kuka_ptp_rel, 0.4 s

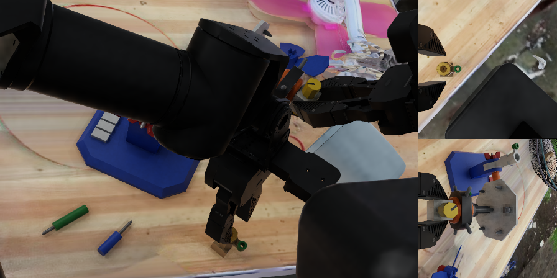R joints -17 -61 7 -134 -79 70 -4, 441 -169 178, 47 49 -73, 72 -70 -1, 30. L joints 75 162 65 -115 35 37 -51, 297 -47 89, -12 -14 -98, -67 74 -2, 39. Camera 4 201 850, 48 -26 -84, -16 -96 21

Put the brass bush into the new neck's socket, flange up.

R: PTP_REL {A1 -0.37, A2 0.02, A3 0.26, A4 0.13, A5 -0.21, A6 0.06, A7 -0.18}
R: GRIP(17.6)
L: PTP_REL {A1 0.00, A2 -0.30, A3 -0.12, A4 -0.21, A5 0.03, A6 0.06, A7 0.22}
L: GRIP(40.1)
